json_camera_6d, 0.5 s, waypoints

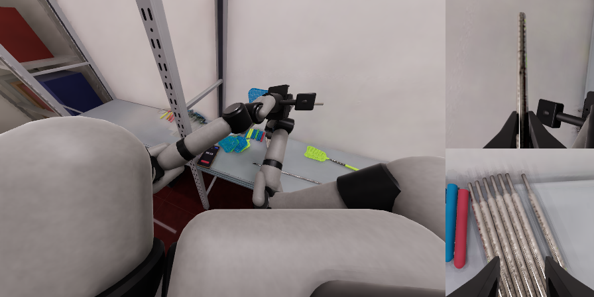R 296 -67 696, 31 9 95, 89 31 -32, 33. L 242 -158 445, 83 -16 53, 0 96 30, 9. Base. Camera 530, -1 -70 -72
{"right": {"position": [0.296, -0.067, 0.696], "rotation": [0.326, -0.945, -0.017, 0.893, 0.314, -0.322], "gripper": 0.033}, "left": {"position": [0.242, -0.158, 0.445], "rotation": [0.556, 0.247, -0.793, -0.001, 0.955, 0.296], "gripper": 0.009}, "base": [0.000, 0.000, 0.000]}

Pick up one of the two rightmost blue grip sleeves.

{"right": {"position": [0.296, -0.067, 0.696], "rotation": [0.325, -0.945, -0.018, 0.893, 0.313, -0.322], "gripper": 0.034}, "left": {"position": [0.242, -0.158, 0.445], "rotation": [0.556, 0.247, -0.793, -0.001, 0.955, 0.297], "gripper": 0.000}, "base": [0.006, 0.005, 0.048]}
